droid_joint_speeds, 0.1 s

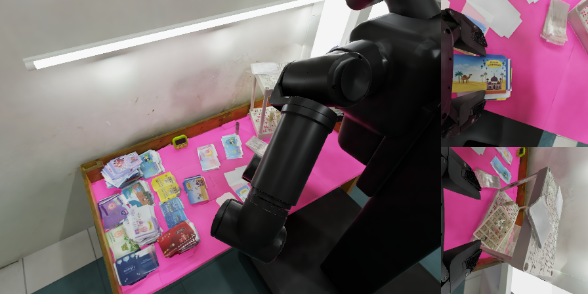R joints 58 -10 -3 -145 -7 26 3, 263 -217 206, 80 14 -58, 16 -99 -2, 82. L joints 26 46 -36 -125 -6 45 -18, 136 128 24, 18 -39 -90, -91 -42 0, 73. Camera -261 588 919, 59 -34 -73, -50 -86 0

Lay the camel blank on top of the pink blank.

[0.00, 0.00, 0.00, 0.00, 0.00, 0.00, 0.00, 0.00, 0.03, -0.03, -0.07, -0.02, -0.06, 0.01, 0.06, 0.25]
